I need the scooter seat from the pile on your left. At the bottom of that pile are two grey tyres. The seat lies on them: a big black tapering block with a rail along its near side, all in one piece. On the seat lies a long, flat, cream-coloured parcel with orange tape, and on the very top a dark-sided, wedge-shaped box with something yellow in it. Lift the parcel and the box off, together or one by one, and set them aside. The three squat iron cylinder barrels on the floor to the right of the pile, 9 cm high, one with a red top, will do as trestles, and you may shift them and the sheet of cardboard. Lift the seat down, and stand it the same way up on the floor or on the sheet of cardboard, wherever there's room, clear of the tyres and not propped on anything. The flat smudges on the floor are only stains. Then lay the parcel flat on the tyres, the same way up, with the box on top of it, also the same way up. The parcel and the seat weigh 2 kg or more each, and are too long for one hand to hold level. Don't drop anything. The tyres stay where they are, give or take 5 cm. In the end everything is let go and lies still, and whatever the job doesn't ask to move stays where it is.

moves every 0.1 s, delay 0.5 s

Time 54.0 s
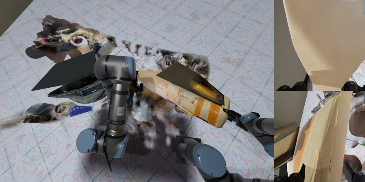C567 R644693292437531572534593490069 L489694379527523594493597478054

R509515495 L514515501
R510516494 L515517501
R511517494500502500490 L516518501500501500490
R511518494 L517519501
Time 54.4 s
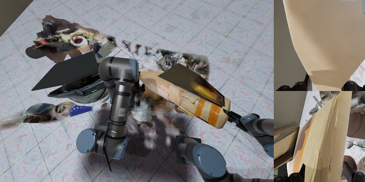C567 R646697290438531572534593489069 L493698380528523593493597478054

R511518493 L517519502
R512518494 L517519502500502500490
R512518494500502500490 L518519502
R509515494 L514515501
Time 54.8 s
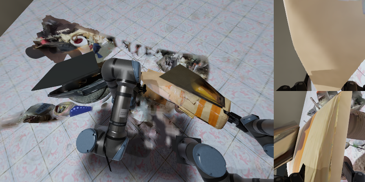C567 R649701289439531573534593489069 L497701380529524593493597478054

R507517495 L512517501
R506518496 L509518500
R505520496 L508520500
R503517497 L506517500
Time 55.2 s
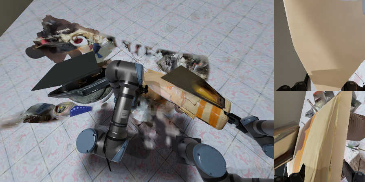C567 R652705288440531574534593488069 L501706381530523593493597478054

R502515497 L504515500
R500512498 L502513500
R500511498 L501512500
R499510499 L501511500
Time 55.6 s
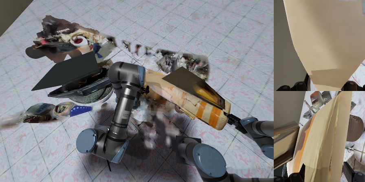C567 R654709287441531574534593488069 L503709381530523592493597478054

R499510499 L500511500
R499510499 L500510500
R499510499 L500510499
R499510499 L500510499
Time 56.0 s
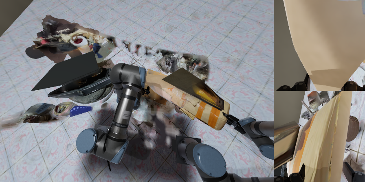C567 R655712287441531574534593488069 L505713381530523592493597478054

R499510499 L500511499
R499510499 L500511499
R499508499 L500508500
R499508499 L500508500
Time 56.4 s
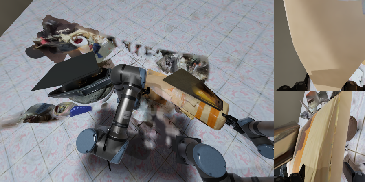C567 R655715287441531574534593488069 L505716381530523592493597478054

R499507499 L500507500
R499507499 L500506500
R499506499 L500506500
R499506499 L500506499
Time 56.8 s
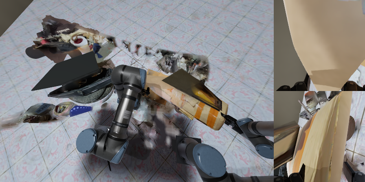C567 R655718287441531574534593488069 L505718381530523592493597478054

R498506499 L500507499
R498505498 L500507499
R498505498 L500507499
R498505498 L500506499
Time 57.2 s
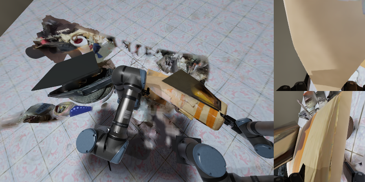C567 R655719287441531574534593488069 L505720381530523592493597478054

R498505498 L500506499
R498505498 L500506499
R498505499 L500506499
R498505499 L500506499
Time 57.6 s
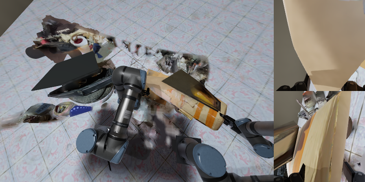C567 R655720287441531574534593488069 L505721381531523592493597478054

R498505499 L500506499
R498504499 L500506499
R498504499 L500506499
R498504499 L500506499
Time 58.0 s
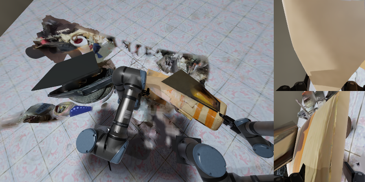C567 R655721287441531574534593488069 L505722381530523592493597478055

R498505499 L500506500
R498504499 L500505500
R498503498500500501520 L500504499499501500532
R498502499500500501520 L500503499499501500532
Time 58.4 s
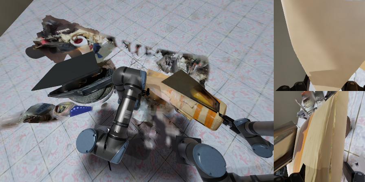C567 R655722287441531574535593488068 L505723381530523592493597478055

R498501498500500501520 L500503499499501500532
R498501498500500501520 L500503499499500500532
R498501498500500501514 L499503499499500501530
R498501499 L498502500499499501515
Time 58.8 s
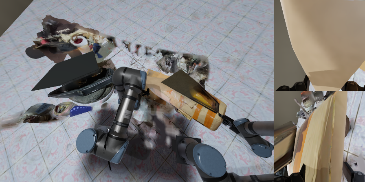C567 R656723287441531574534593488068 L505724381530523592493597478056

R499500499 L498502500
L498502500
hold
hold
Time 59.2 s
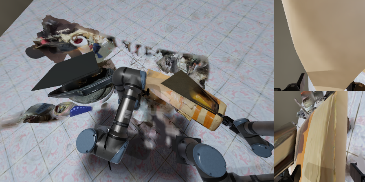C567 R655724287441531574534593489088 L505724381531523592493597478087

hold
hold
hold
hold
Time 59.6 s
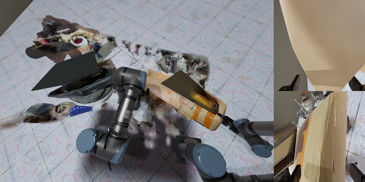C567 R655724287441530574533594488088 L505725381530524592492597477087

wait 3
R503498496 L499498495
R507496491 L497496490
R510494487 L494495485
R513493484 L493495481
R514492482 L492494479
R515492482 L491494479
R515492481 L491494478
R515492481 L491494478
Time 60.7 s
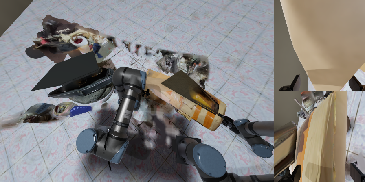C567 R656723286441530574533594488088 L504724380530524592492597477087

R512494485 L492496482
R512491486499499499500 L491495485498501500500
R511488488 L489495488
R512485488499498498500 L487493490497501500500
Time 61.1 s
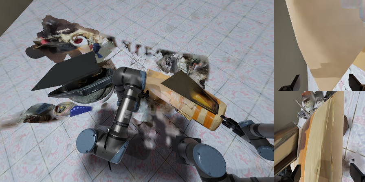C567 R659721282441530574533594488088 L503722375531524592492597478087

R512483488499498498500 L486491492496501500500
R512483488499498497500 L486489492496501500500
R510486491 L488491494497501500500
R508485493499498498500 L487491495496501501500
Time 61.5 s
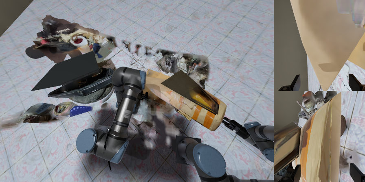C567 R662719278440531574534593488088 L501721370531524592492597477087

R506483495499498498500 L486490496496501501500
R505480495499497497500 L484489497495501501500
R505478496499497497500 L483488497494501501500
R504477496499496497500 L482487497494501501500
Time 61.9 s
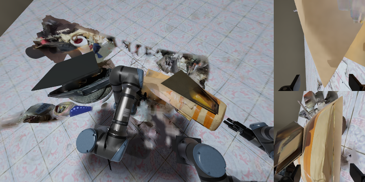C567 R664716276440532573535593488088 L498719368532527591492596475087

R504476496499496497500 L481487497494501501500
R503481497499497498500 L485489497495501500500
R501481499500497498500 L484489497495501500500
R498481501500497498500 L484489497495501500500
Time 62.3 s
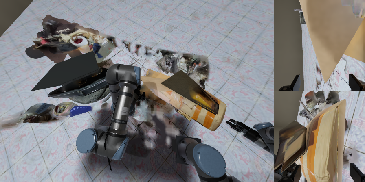C567 R666711274439534572538592488088 L494717367533530590491595471087

R496480503500497498500 L483488497494501501500
R495478504499496497500 L482487497494501501500
R493478504499496498500 L481487497493501501500
R492477504499496498500 L481487497493501501500
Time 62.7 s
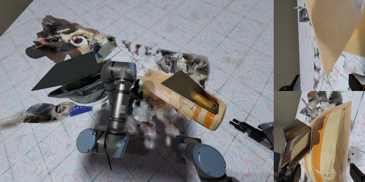C567 R667706273438536570540591488088 L491714367533534588491594467087

R492477504499496498500 L480487497493501501500
R494482503500497498500 L484489498495501501500
R492483504500497498487 L485490498495501501483
R491484506500497498487 L485490497495501501483
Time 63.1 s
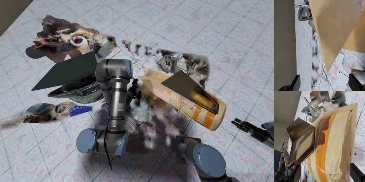C567 R666702274437537568542590489088 L487711366534538586490592463087

R489483507500497498487 L485489497495501500483
R487482508500497499490 L484488497495501500490
R487482508499497499500 L483488497495501500494
R486482509499497499500 L483488497495501501500
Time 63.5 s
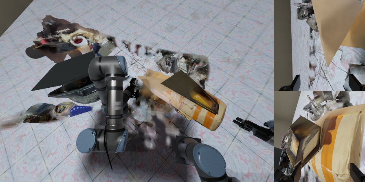C567 R665696275436539566544589490088 L483708365535543584489590458087

R486481509499496499500 L483488497494501501500
R486481509500496499500 L483488497494501501500
R489485507500497499500 L486490497495501501500
R488486507500497499500 L486490497495501501500
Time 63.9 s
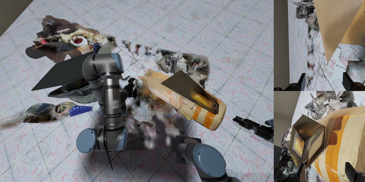C567 R663692276435540565545589491075 L479706365535546582488589455070

R487486508500497499500 L486490497496501501500
R486486509500497499500 L485490497495501501500
R485485510500497499500 L485489497495501501500
R484484510500497499500 L484489497495501501500
